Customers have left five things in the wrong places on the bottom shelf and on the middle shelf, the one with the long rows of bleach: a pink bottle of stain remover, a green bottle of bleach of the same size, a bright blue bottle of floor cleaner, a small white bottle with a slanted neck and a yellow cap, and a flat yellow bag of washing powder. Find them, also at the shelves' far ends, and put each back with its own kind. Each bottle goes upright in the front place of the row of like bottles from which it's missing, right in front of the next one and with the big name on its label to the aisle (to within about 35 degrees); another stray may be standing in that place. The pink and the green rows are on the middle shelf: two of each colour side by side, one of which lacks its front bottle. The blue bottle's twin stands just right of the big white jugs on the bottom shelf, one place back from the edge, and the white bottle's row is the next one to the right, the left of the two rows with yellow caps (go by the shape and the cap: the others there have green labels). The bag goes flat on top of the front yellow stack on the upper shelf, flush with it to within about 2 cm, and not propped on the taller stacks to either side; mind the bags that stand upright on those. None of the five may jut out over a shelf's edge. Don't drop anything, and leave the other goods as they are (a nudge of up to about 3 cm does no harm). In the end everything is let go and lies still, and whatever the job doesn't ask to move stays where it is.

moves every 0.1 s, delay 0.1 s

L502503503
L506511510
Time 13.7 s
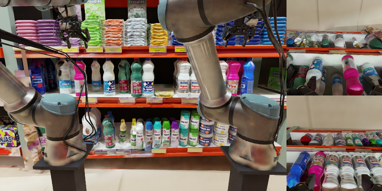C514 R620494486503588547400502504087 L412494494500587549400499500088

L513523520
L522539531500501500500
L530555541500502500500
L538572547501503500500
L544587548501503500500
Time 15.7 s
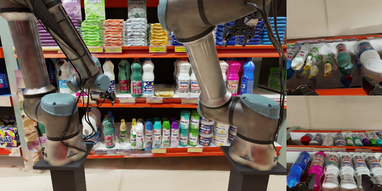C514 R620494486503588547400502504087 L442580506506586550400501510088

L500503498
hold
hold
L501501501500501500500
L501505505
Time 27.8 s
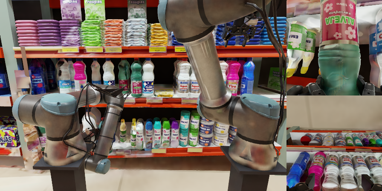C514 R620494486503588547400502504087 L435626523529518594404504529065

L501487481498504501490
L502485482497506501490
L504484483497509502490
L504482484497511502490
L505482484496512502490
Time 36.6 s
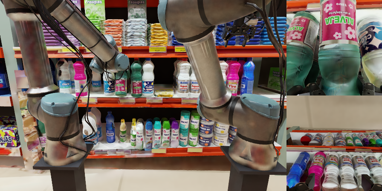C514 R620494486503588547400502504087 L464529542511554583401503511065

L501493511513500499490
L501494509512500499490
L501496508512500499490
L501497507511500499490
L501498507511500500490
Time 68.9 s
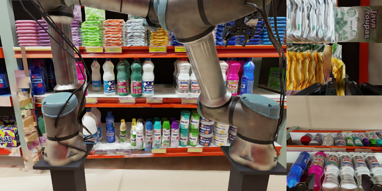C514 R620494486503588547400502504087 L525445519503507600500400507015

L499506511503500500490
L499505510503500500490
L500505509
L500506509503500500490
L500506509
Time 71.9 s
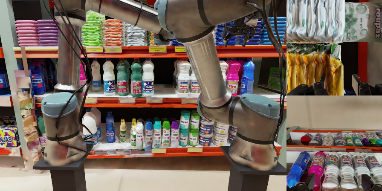C514 R620494486503588547400502504087 L525452526503500600500400500054

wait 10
L500500496
L500500493
L499500488499500501500
L498500484498500500500
L498500481
L498500479497500500500
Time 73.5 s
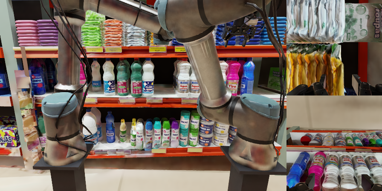C514 R620494486503588547400502504087 L525453523503501600500400501054

L498500478497500500500
L498500477497500500500
L498500479
L498501481498500500500
L499500487498500500460
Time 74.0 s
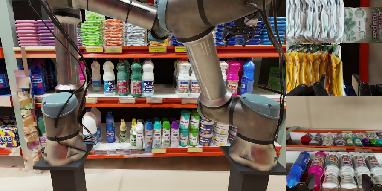C514 R620494486503588547400502504087 L524453517503504600500400504054

L499500492499500500460
L499500495499500500460
L499500498
L499500499500500500460
L500500499500500500473
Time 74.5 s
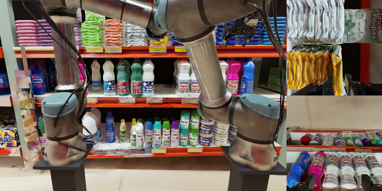C514 R620494486503588547400502504087 L524453515503505600500400505014

L500500499500500500486
L500500499500500500485
L500500500500500500495
hold
hold
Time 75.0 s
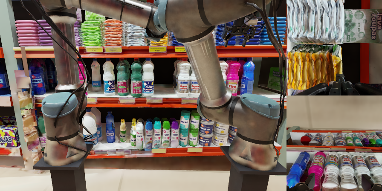C514 R620494486503588547400502504087 L524453515503505600500400505000

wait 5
L500500504
L500499507
L500499511
L500499515
L500500514
L501500514
L501500514
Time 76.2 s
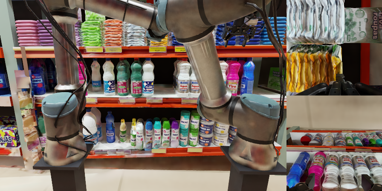C514 R620494486503588547400502504087 L524453518503505600500400505000

L501500514
L500500511
L500500510
L500500510
L500500510
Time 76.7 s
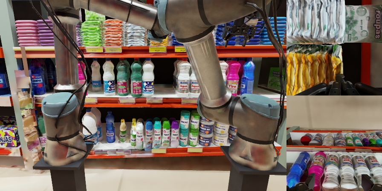C514 R620494486503588547400502504087 L524453522503505600500400505000

L500499510
L500499508
L500499508
L500500507
L500500507
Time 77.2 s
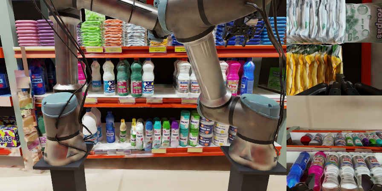C514 R620494486503588547400502504087 L524453525503505600500400505000

L500500506
L500500506
L501500505
L500500505
L500500504
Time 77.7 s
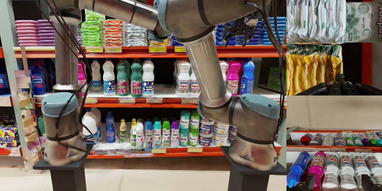C514 R620494486503588547400502504087 L524453527503505600500400505000

L500500504
L500500504
L500500504
L500500504
L500499504
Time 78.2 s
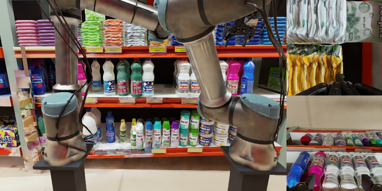C514 R620494486503588547400502504087 L524453528503505600500400505000

L500499504
L500499504
L500500504
L500500503
hold
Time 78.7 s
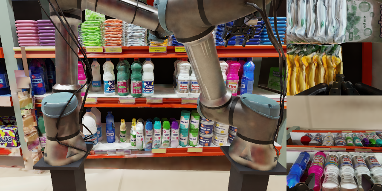C514 R620494486503588547400502504087 L524453529503505600500400505000

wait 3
L500500496
L500499493
L500499488499500500500
L499499483
L499498480498500500500
L499498478497500500500
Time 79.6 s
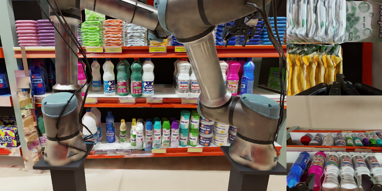C514 R620494486503588547400502504087 L524453527503506600500400506000

L499497478496501500514
L499495478496502500509
L499493478495503500522
L499492479495505500522
L499490480494506501529
